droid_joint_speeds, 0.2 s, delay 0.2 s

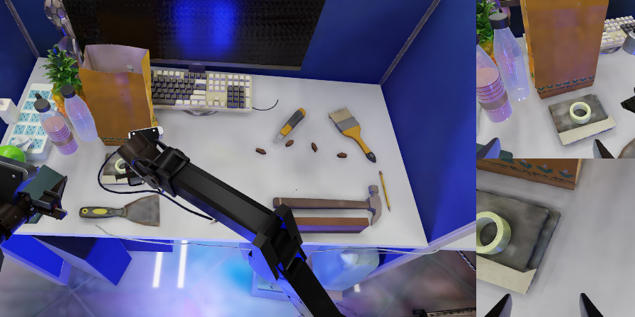R joints 49 137 125 -46 16 31, 418 111 85, 52 20 -83, 26 -96 -7, 46. L joints 16 57 35 -2 33 14, 335 299 201, 88 -33 -34, -35 -94 0, 62. Camera 0 -5 846, 50 -12 -86, -7 -99 10

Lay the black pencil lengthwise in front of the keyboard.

[0.06, -0.17, -0.24, -0.69, 0.44, 1.38, 0.60, 0.00, 0.00, 0.00, 0.00, 0.00, 0.00, 0.30]
